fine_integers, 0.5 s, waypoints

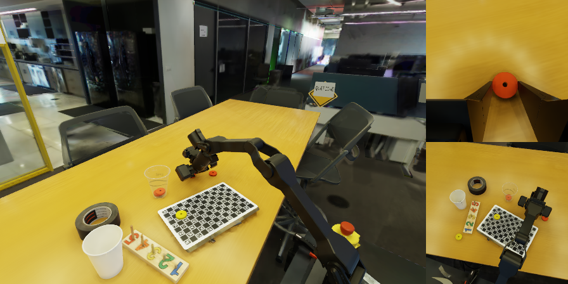R 618 -66 18, 58 -6 -81, -10 -99 0, 33. Camera 36 457 542, 60 -68 -42, -74 -67 3
61751,-6575,1759,29579,-1555,9509,3261

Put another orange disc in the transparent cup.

58929,-3468,10435,29532,-812,10105,2149
